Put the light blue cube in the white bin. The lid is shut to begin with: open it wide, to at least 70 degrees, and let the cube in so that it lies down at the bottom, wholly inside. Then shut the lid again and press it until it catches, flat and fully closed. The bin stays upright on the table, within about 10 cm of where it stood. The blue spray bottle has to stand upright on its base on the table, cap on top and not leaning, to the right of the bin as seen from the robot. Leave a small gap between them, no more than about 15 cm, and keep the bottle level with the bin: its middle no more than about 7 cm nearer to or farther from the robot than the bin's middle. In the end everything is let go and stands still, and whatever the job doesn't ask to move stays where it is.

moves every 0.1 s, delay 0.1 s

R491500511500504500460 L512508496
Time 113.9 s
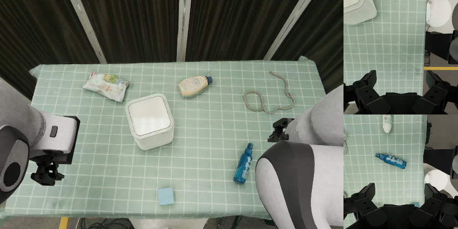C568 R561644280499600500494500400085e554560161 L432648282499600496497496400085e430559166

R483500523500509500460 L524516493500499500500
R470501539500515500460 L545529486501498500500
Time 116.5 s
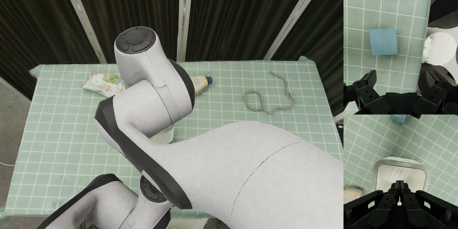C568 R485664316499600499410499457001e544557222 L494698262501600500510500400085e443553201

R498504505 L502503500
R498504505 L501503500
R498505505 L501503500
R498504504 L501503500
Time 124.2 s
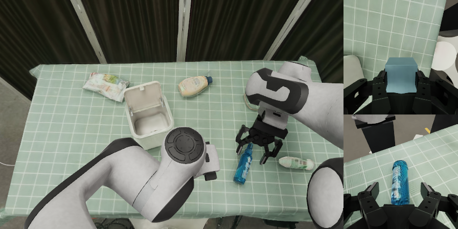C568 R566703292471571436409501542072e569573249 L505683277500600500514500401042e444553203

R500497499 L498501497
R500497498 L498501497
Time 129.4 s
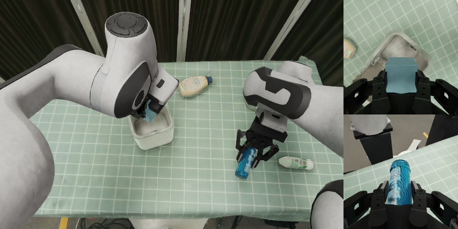C568 R560695287470570435409499542038e565567243 L481660322501600500446500416042e439554218

R501501500
hold
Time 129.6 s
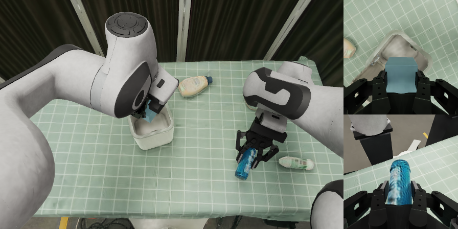C568 R560695287470570435409500542038e565567243 L481660322501600500446500416042e439554219

hold
R496497505506495503490 L500512500
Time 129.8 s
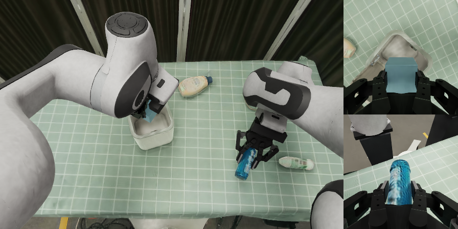C568 R560695287470570435409499542038e565567242 L481660322500600500447500415042e439554219

R492493510510489506490 L501524501
R484488519518480513490 L501543501
R478483525525472518490 L502558502
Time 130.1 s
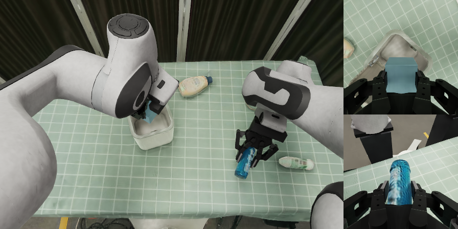C568 R559694288471572437407495537038e565567242 L481662322500600499447499415042e439555220

R473482529529467521490 L502568501
R471483530530465522490 L502571500
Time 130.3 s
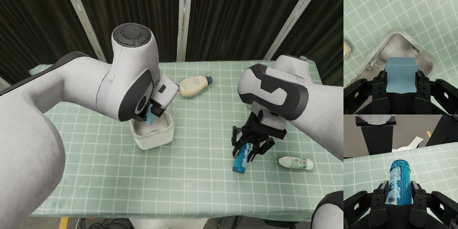C568 R556692293472576441404483523038e564565239 L481670322500600498447498415042e439556225

R470486530531464522490 L502562499
R471490531531464523490 L502553499
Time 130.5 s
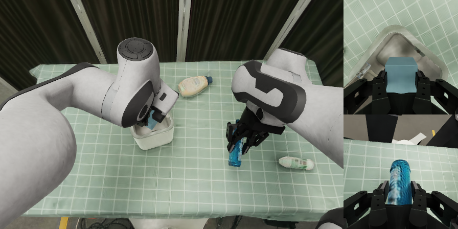C568 R551689298473581448404471504038e562563236 L481681322500600498447498415042e440558230

R471493531531464523490 L501541500
R471495532531464523490 L500534501
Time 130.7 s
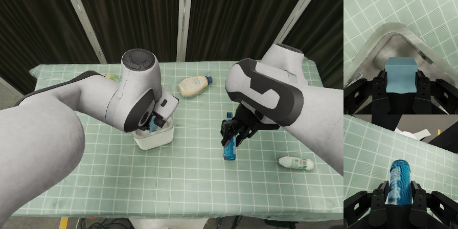C568 R546687303472585456410461482038e561561234 L482689322500600497447497415042e440560235

R471496533531464523490 L499526501
R472496533531464523490 L498521500
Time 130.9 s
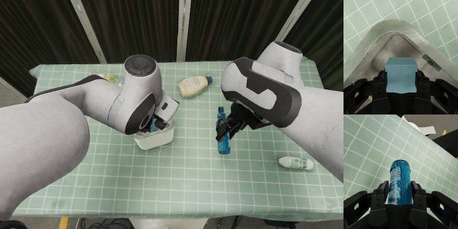C568 R541686308469588464419456461038e560561232 L482694322500600497447498415042e440562238

R473498532531464523490 L498514500
R475499532531464522490 L499508499
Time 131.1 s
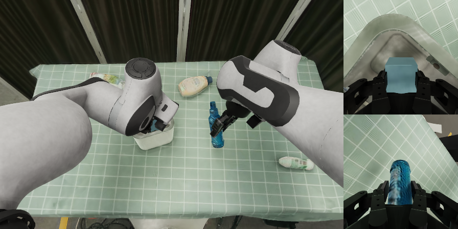C568 R536685313464589471433454441038e559560232 L482696322500600497447498415042e440563240

R479506529531464522490 L499504499503500500490
R481512527531464522490 L499502499503500500490
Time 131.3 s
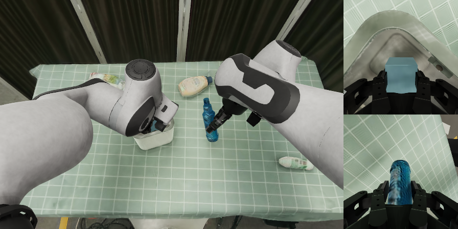C568 R532684317459588478450458424038e559561232 L482698322500600497447498415042e440563241

R486522522531464523490 L499502499503500500514
R489530519531464523490 L499502499503500500508
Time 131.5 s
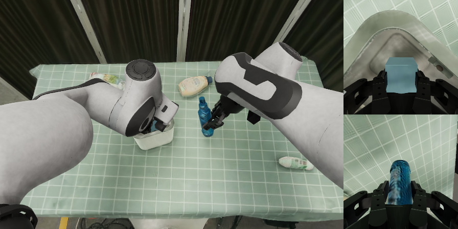C568 R528685320453586483470466411038e560561233 L482698322500600497447498415042e440563241

R494534515528468520490 L499501499503500500508
R496535513526471518490
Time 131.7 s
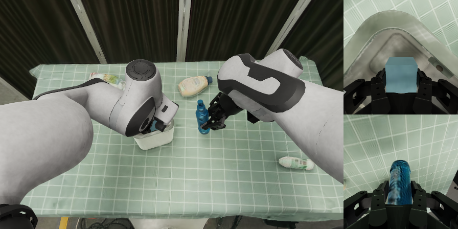C568 R527689321446583486489476403038e562563236 L482698322500600497447498415049e440563241

R497529511521478514490 L499486499503500500460
R497523511516483512490 L499471499503500500460
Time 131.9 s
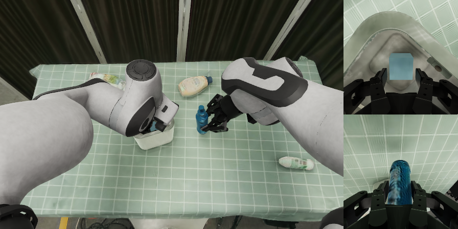C568 R527694322441580487504487401038e564565239 L482698322500600497447498415049e440563241

R497513511511489508490 L499446499503500500460
R497506513508494505490 L499425497502500500462
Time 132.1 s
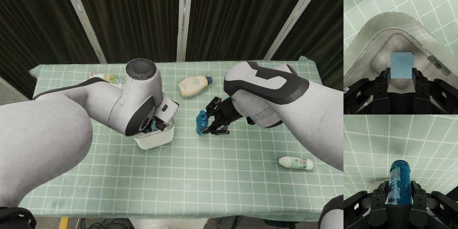C568 R527697321438577487512493401038e566567242 L482695323500600498447498415033e440562239

R497501514506497504490 L499409496501500499472
R497500514505498503490 L499402496501501499481
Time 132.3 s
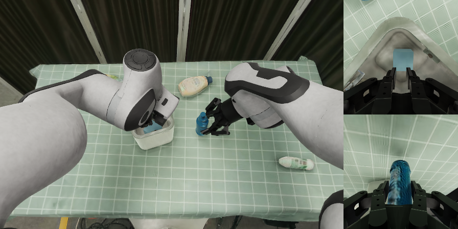C568 R527698321437577487515495401038e567568243 L482685324499600499448498415014e440560234

R497500513505498503490 L496405502501502498490
R498501512505498502490 L494411508501502498500
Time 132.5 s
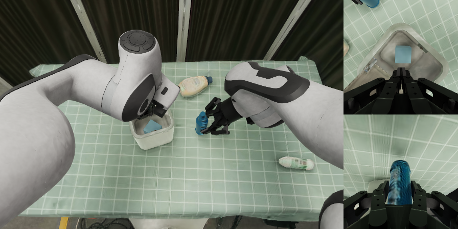C568 R526698321437577487515496401038e567568243 L482671325498600499448498414001e439557227

R498501511504498502490 L490432524500502497500
R499501511504499502490 L485451539499502497500
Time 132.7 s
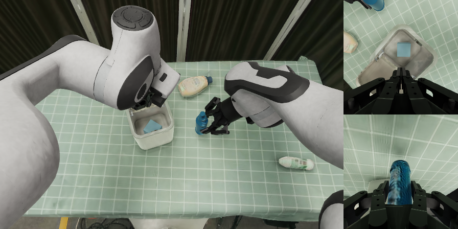C568 R526698322437577487515496401038e567568243 L481657327497600501448499414001e439555222

R499502511504499502490 L483477550498502497499
R499502511504499502490 L483496557498502497499
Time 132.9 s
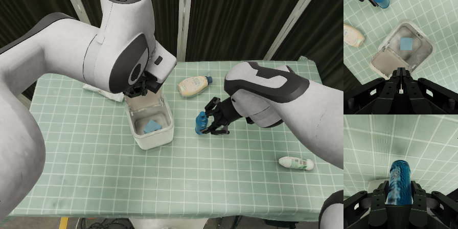C568 R526698322437577487515496401038e567568243 L478648332498600502449500414001e438555223

R499502511504499502490 L488508551498503497499
R499502511504499502490 L492512543498503498499
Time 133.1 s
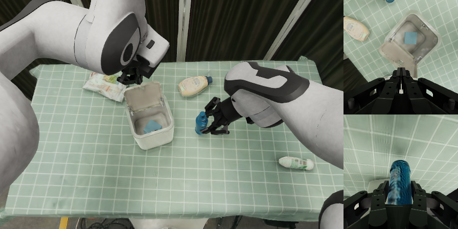C568 R526698322437577487515496401038e567568243 L475646340499600502449501414001e438557228

R499502511504499502490 L498508527498503499499
R499501510503499502490 L501503515499503499499
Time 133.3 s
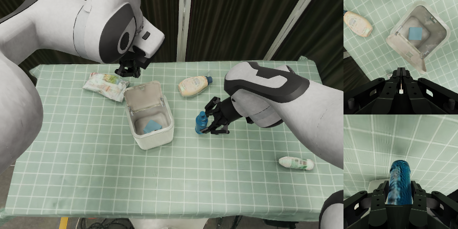C568 R526698322437577488516497401038e567568243 L473649346500600500450500414001e437559233

R499502507502499502490 L503498507499504500499
R499501505 L502496502500504500499
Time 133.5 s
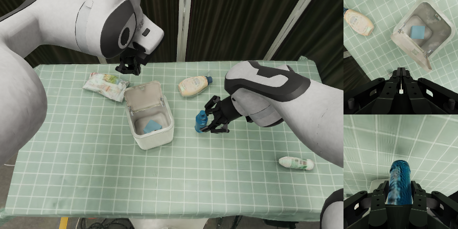C568 R526698323437576489516499401038e568568243 L473650348500600500450500414001e437560236

R499501503 L502496501500504500499
L503498500500503500499
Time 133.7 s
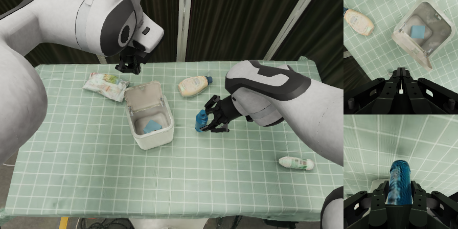C568 R526698324436576489516499401038e568569244 L473649348500600500449499414001e437561237

L502499500500503500499
L503499500500503500499
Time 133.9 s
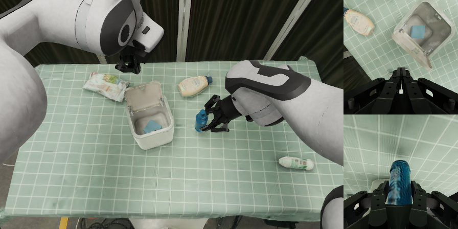C568 R526698324436576489517500401038e568569244 L473649348500600499449499414001e437561237

L503499500500503500499
L503499500500503500499
L503499500500503500499
L503499500500503499499
L502500500500503499499
hold
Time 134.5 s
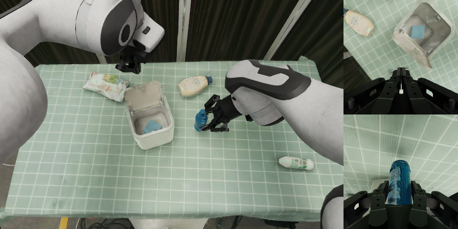C568 R526698324436576489517500401038e568569244 L473649348500600499448499414001e437561237

hold
hold
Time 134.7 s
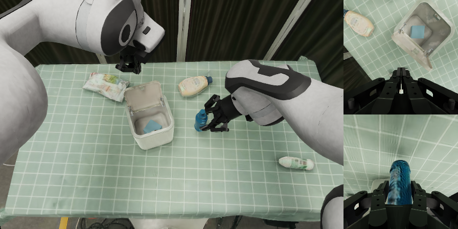C568 R526698324436576489517500401038e568569244 L473649348500600500448499415001e437561237

R501508499 L500514501
R501516499 L500528502
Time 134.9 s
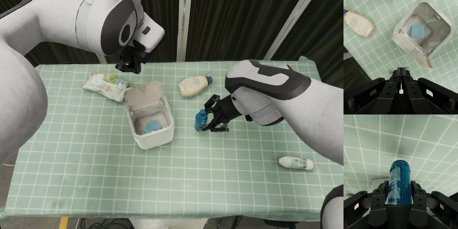C568 R526698324436576489517500401038e568569244 L473649348500600499447499415001e438561237

R502523500 L503537496
R502527500 L505542491
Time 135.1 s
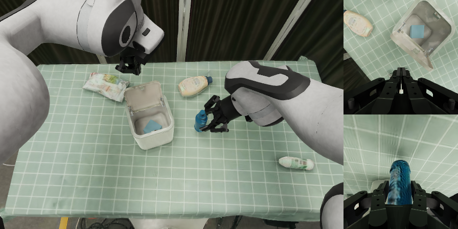C568 R526700324436576489517500401038e569570245 L473652349500600498447498415001e438561238

R502524501 L510529473
R501519502 L514514458
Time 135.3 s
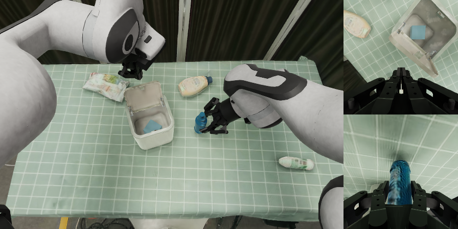C568 R526704324436576489517500401038e570572247 L474658348500600497447498416001e438562239

R501511502 L517506445503499500499
R502506502 L518502436503498500499
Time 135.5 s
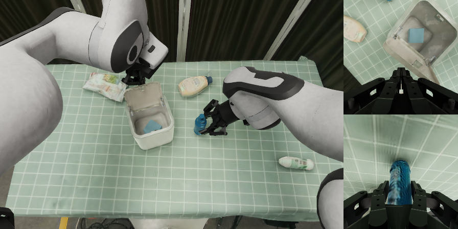C568 R526706324435575489517500401038e570573249 L476662344500600497445497416001e438561238

R502504502501500498538 L516510434504497499499
R502503501500500498538 L513520436503497499499
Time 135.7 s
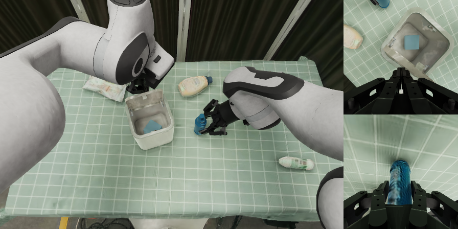C568 R526707324435575489517500401038e571573249 L479663336499600497444497417001e439559233

R502503501500500498538 L509529445503497499499
R502503500500500499531 L506534453503496499499
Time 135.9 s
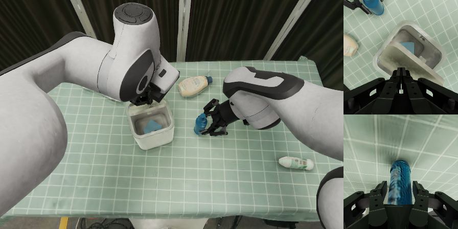C568 R526707324435575489517500401050e571573249 L482665329499600497444497417001e439557228

R509492501500500499522 L503533464503496498499
R516482502500500499512 L502530472502496498499
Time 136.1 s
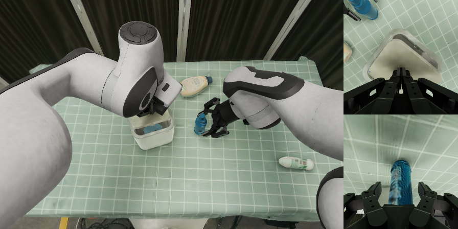C568 R526706325435575489516500401069e571573249 L483670323499600498444497417001e440556226

R528469503 L501526477502496498499
R538458501 L501525480502496499499
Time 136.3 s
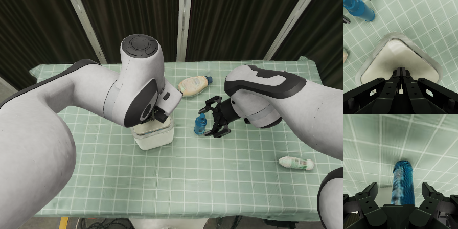C568 R528705326435575491516501401076e571573248 L484674321499600498444498417001e440556226

R548454500 L501520483501497499499
R553456498498498497500 L500517485501497499499
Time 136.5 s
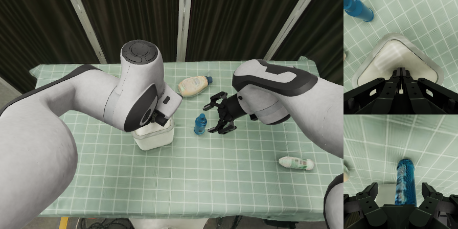C568 R532700328434575492515502401076e572571246 L484676320499600499445499417001e440556226

R546465496497498497500 L500502485
R537474494497498497500 L500487485
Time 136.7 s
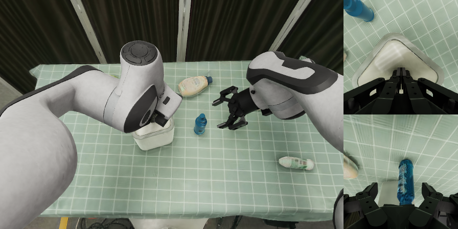C568 R540693330434575493515503401076e573569243 L484676320500600500445499417001e440556225

R522485492496498497500 L495469483500497499540
R511493490496498497500 L490451483500497499540
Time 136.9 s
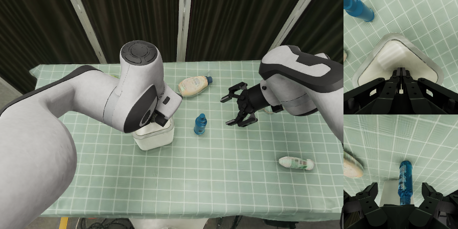C568 R545689331434575493514504401076e573568241 L484675319500600500445499416003e440556224

R504497489496498497500 L469449480501498499540
R502498489496498497500 L449453479501499499540
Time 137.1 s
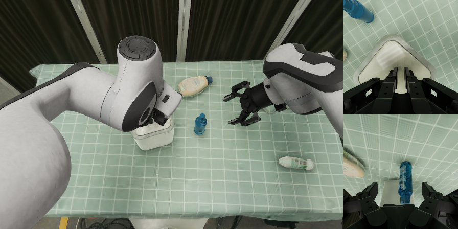C568 R547688331434575493514504401076e574568241 L483669318499600499446499416017e439555220

R502498489496498497500 L428466476501499499540
R503498489496498497500 L415478471501499499540
